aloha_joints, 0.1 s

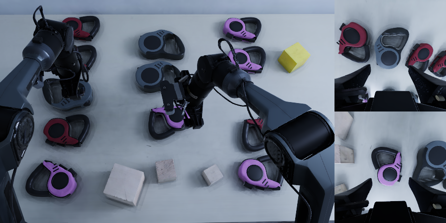R joints 30 121 -85 18 55 -83, 350 -52 66, -4 26 -96, 98 18 1, 99. L joints -9 122 -94 3 66 -113, 424 252 98, 5 8 -100, 97 23 6, 99. Camera 1 5 851, 40 -2 -92, 0 -100 2
[-0.159, 2.133, -1.638, 0.060, 1.146, -1.968, 0.99, 0.517, 2.120, -1.483, 0.323, 0.962, -1.450, 0.99]

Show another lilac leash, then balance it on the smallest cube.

[-0.159, 2.133, -1.638, 0.060, 1.146, -1.968, 1.00, 0.534, 2.197, -1.463, 0.343, 0.879, -1.473, 1.00]
